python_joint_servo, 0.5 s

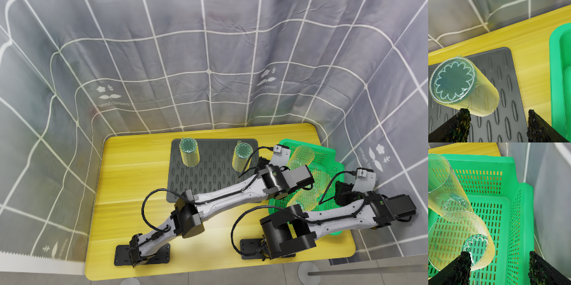R joints -79 76 64 -58 -43 -57, 166 -483 198, 72 -14 -68, -23 -97 -5, 46. L joints -74 135 138 -71 -47 -46, 267 -231 198, 77 -3 -63, -22 -95 -22, 45. Camera -92 -31 992, 49 -2 -87, -4 -100 0
right.servo_j([-1.386, 1.323, 1.123, -1.004, -0.750, -0.991])
right.gripper.move(0.046)
left.servo_j([-1.289, 2.356, 2.402, -1.247, -0.826, -0.803])
left.gripper.move(0.045)

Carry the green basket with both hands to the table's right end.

right.servo_j([-1.385, 1.321, 1.115, -0.995, -0.741, -1.000])
left.servo_j([-1.291, 2.374, 2.406, -1.249, -0.828, -0.799])
left.gripper.move(0.046)
